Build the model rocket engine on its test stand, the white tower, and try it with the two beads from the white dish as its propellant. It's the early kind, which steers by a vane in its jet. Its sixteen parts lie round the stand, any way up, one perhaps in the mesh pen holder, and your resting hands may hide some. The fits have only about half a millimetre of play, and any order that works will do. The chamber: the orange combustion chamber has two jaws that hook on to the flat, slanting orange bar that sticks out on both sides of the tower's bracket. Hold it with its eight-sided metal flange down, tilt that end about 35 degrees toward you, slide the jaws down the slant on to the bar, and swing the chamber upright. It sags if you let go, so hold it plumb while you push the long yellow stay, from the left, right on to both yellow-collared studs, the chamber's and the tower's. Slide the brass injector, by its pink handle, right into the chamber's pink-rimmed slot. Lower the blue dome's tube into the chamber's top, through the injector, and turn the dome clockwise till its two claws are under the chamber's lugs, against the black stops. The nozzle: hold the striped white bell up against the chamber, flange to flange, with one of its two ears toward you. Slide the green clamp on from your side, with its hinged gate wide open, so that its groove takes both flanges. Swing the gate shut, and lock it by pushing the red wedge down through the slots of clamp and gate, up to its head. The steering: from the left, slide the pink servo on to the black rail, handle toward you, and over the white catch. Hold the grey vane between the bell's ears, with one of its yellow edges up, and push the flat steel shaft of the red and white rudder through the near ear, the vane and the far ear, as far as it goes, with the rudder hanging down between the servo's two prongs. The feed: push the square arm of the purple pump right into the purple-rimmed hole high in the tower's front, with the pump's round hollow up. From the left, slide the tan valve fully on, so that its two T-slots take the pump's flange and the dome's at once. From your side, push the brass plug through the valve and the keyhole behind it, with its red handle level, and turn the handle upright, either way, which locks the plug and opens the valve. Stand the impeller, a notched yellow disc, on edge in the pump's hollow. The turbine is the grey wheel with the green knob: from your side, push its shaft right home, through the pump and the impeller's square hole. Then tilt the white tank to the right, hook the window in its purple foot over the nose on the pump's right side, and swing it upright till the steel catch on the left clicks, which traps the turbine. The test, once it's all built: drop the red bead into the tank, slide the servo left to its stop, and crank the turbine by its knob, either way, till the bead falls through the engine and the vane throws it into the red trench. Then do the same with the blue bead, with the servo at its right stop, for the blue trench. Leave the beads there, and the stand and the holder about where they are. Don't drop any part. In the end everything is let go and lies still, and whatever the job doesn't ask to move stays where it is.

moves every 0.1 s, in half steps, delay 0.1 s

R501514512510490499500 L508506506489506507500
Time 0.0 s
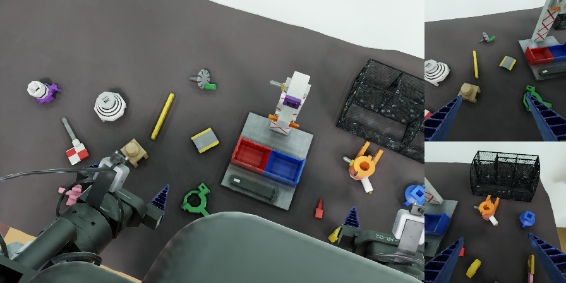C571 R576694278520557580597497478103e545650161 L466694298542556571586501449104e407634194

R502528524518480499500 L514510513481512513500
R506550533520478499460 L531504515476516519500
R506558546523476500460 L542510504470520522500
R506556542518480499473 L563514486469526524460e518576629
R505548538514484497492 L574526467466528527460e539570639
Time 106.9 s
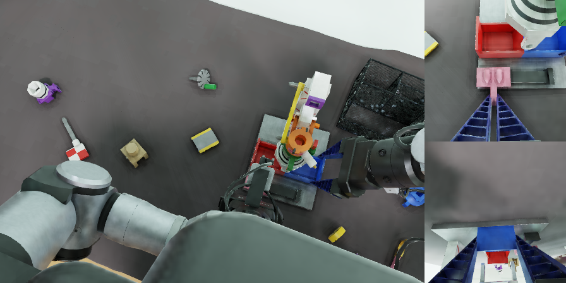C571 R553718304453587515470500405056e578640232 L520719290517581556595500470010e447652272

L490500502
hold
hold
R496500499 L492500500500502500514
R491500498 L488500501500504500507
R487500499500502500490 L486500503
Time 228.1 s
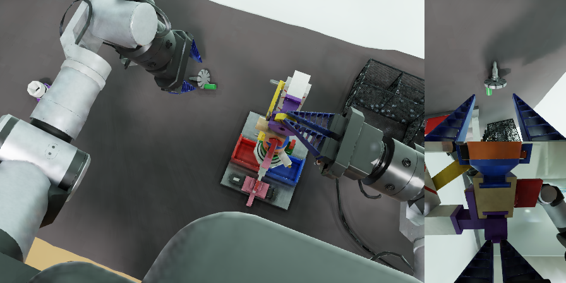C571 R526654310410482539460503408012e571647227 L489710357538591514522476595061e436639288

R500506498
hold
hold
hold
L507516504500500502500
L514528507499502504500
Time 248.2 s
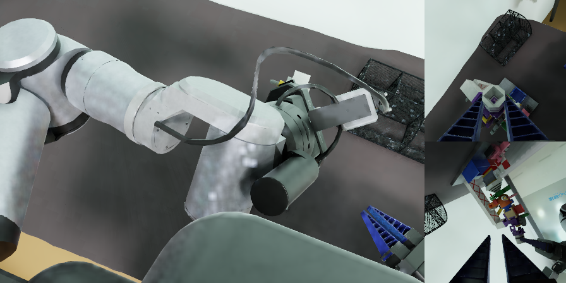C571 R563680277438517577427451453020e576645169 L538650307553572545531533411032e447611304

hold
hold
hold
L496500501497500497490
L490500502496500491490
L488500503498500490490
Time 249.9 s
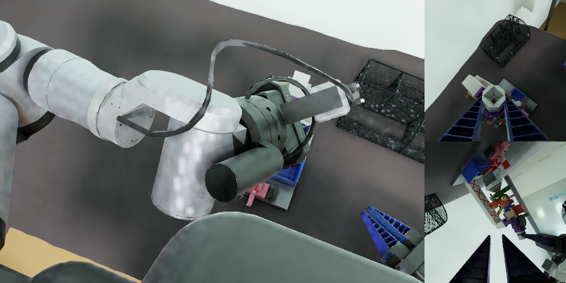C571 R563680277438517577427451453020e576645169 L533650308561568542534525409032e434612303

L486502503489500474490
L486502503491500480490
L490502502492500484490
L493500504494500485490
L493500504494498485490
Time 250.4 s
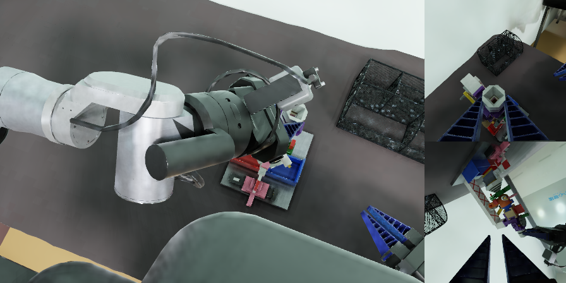C571 R563680277438517577427451453020e576645169 L531650309573558536537510408032e418616298

L493502504494498483490
L490506502491500482490
L490506502492500485490
L495506503496500493490
L499504502
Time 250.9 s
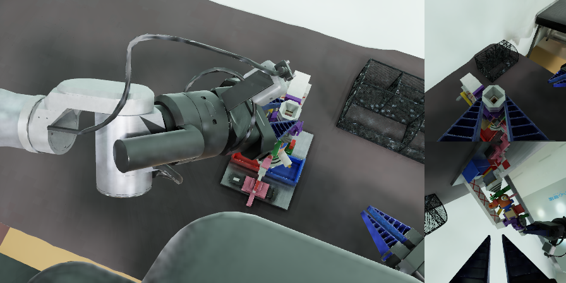C571 R563680277438517577427451453020e576645169 L529651310581549533538500407032e408619293

hold
hold
hold
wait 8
R488510503487498499500 L498502500500498502514
R476518504475496498500 L498502500500498502509
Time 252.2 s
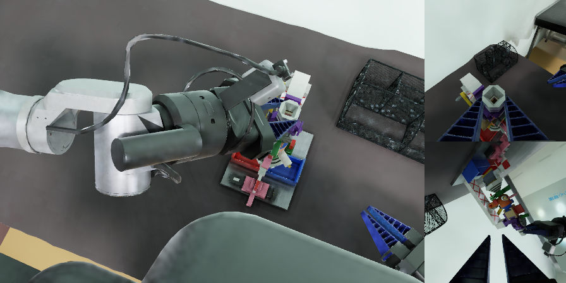C571 R562681277438519577427450454020e577645169 L529651310581549533538499408034e408619292

R450536505466494494479
R430554508459496494479 L501496498
R412562510458496496493 L490490492
R404566514457496494500 L479484489
R403568516461498493500e526504555 L466478486500504502500
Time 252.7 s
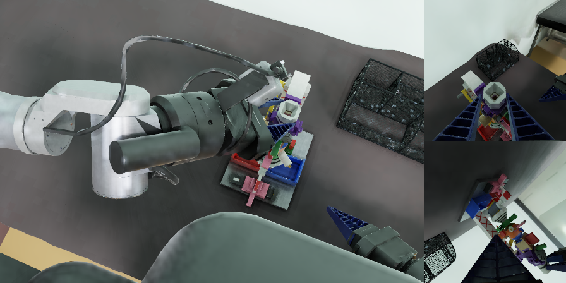C571 R547695280439547564426438474000e584640171 L527651310580549534539500408041e406617292

R405566518465498492500e509522566 L459474484499506502500
R421554520470500495500 L457506476498520517487
R435544521476500496500 L457542468496536534487
R451540517481500497500 L452570458498532533494
R463534516484500496500 L449584445501526527500
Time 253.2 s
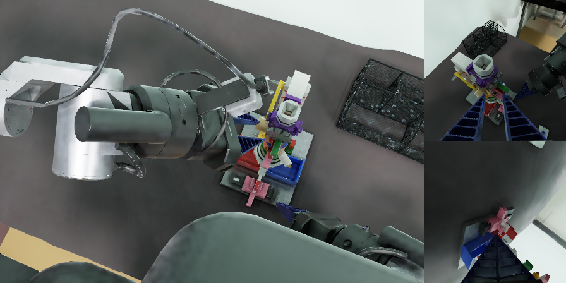C571 R528710285443567547422438494000e585645186 L516655302576563517521502402029e399603292

R475528515491500496500 L447598423496524526500
R478522512 L451596422497520521500
R485522508 L455598419497516519500
R488518509 L454598417497514519500
R493510506 L457594414497514519500
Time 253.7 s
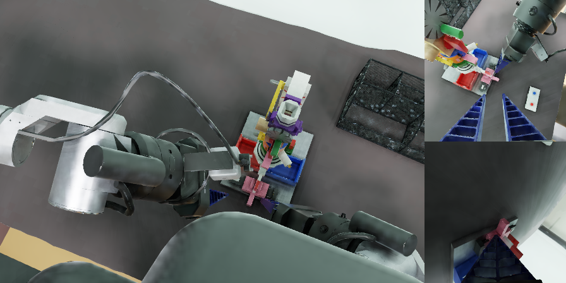C571 R522717288444571543421439497000e580649192 L503680284562578504502504400029e398609289

L457594414497512519500
L464582423498510517500
L468574430498506515500
L476558446497504513500
L480546454495504514500
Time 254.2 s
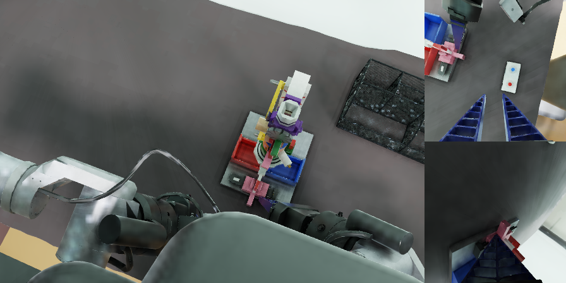C571 R522718289444571543421439497000e579650193 L494702265549587498492503400029e400623284

L490532468499506511500
L495526472499506511500
L502522485500502506500
L509520496
L504514501
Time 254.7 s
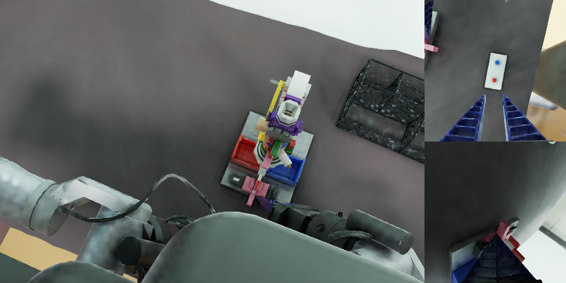C571 R522718289444571543421439497000e579650193 L492709258542591495489500401029e405630282

L502504500
hold
hold
L508514498
L514526497
L510526498
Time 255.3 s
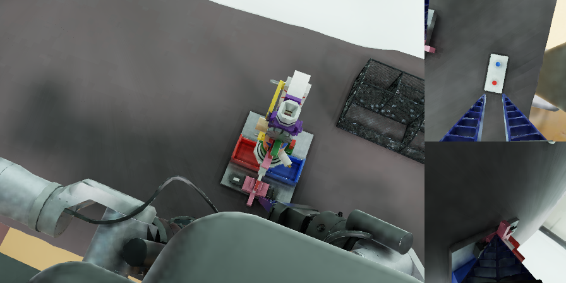C571 R522718289444571543421439497000e579650193 L494713258542591496489500401029e406633282

L508520500
L508518500
L508516500
L506514499
L506512499
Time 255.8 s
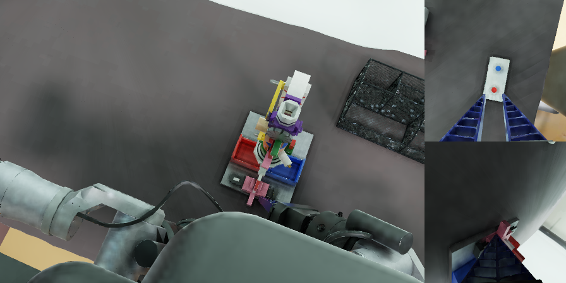C571 R521718289444571543421439497000e579650193 L495717258542591496489500401029e409636281

L506510499
L506510499
L504510499
L502506500500500500479
L500502500500500500479
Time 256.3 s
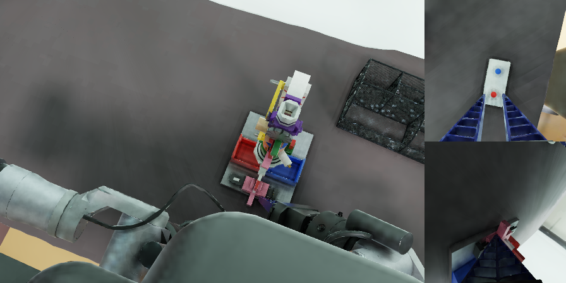C571 R521718289444571543421439497000e579650193 L497720258542591496489500401017e410637280

L502500500500500498490
hold
hold
L497500503
L497500503
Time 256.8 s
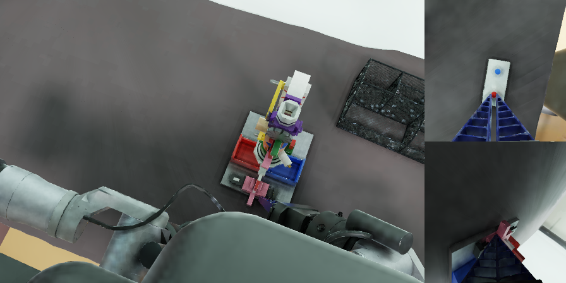C571 R521718289444571543421439497000e579650193 L497720257543590495489500401009e410637280

hold
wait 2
L500484502
L500466502
L511446501
L516436498500498502500
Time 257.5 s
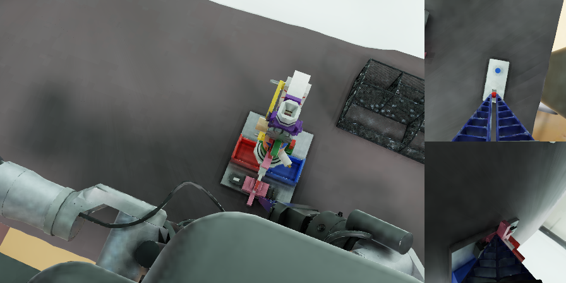C571 R521718289444571543421439497000e579650193 L496716257542591495489500401009e410636281

L537416507500494500500
L534442506
L518478506
hold
hold
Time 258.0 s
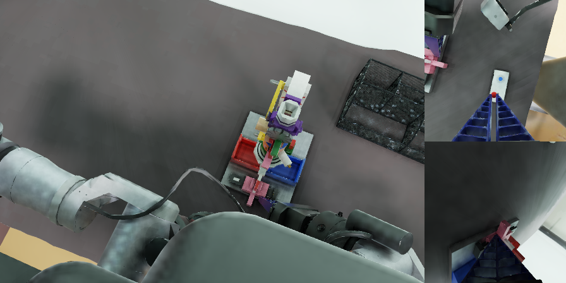C571 R521718289444571543421439497000e579650193 L501704259542591496492500400009e413633285

hold
L486492520499502496500
L473484540500502492500
L466466570501500487500
L467450581498500484500
L478430599501500481500
L486418600501500479500
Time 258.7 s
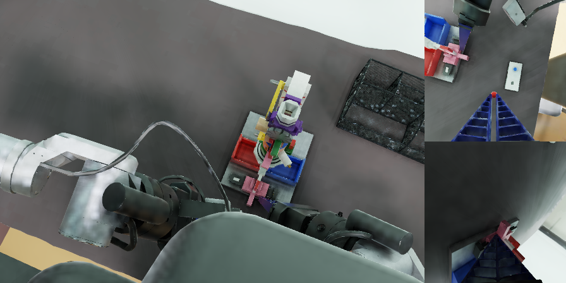C571 R521718289444571543421439497000e579650193 L494695272551586493490498401009e399615287

L501408603500500477500
L511406600500498477500
L524402595502498477500
L531400589500500477500
L543400582500500475500
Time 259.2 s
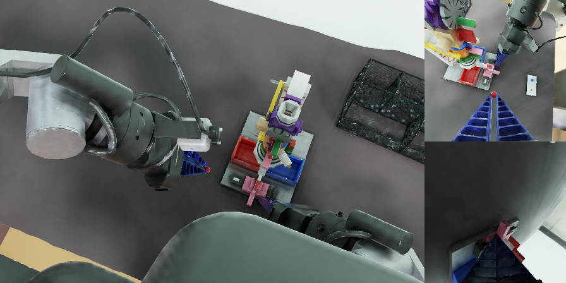C571 R521718289444571543421439497000e579650193 L496671295568573490488498401009e392592287

L551400578500498475500
L565404562500500475500
L577408553499500473500
L580428531500500475500e534546527
L577446518500500477500e535550524
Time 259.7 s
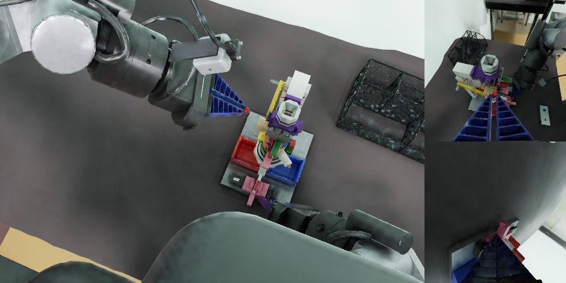C571 R521718289444571543421439497000e579650193 L513646310583555489487500401009e396594291

L566472500498502482500
L556490494498500486500
L541506490499500490500
L526516487499500494500
L511522493
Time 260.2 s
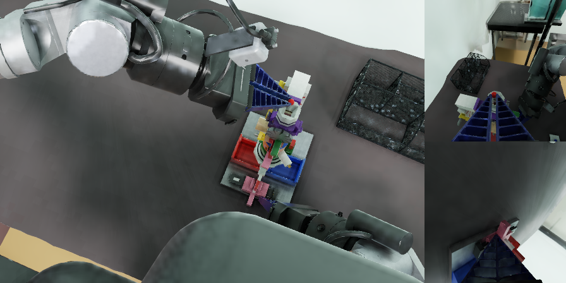C571 R521718289444571543421439497000e579650193 L527641309589543488486501401009e403603295

L503522497
L500514502
L500506502
hold
hold
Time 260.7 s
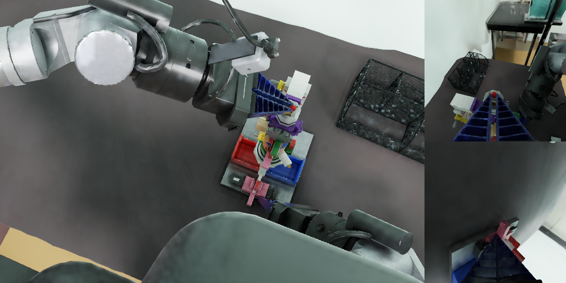C571 R521718289444571543421439497000e579650193 L528645309590543488487500401009e404605295

L502500501500500500512
L502500501500500500512
L500500502500500500508
hold
hold
